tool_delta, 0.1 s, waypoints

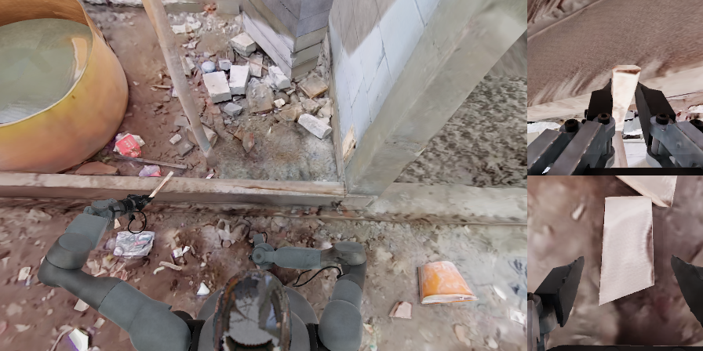R -5 1480 251, -5 98 17, 97 1 26, 69. L -530 1266 487, 36 74 57, -84 -1 54, 17. Camera 1577, 1 90 43, 100 -1 0

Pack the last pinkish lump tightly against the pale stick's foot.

R499501500500500500502 L499498500501500500483
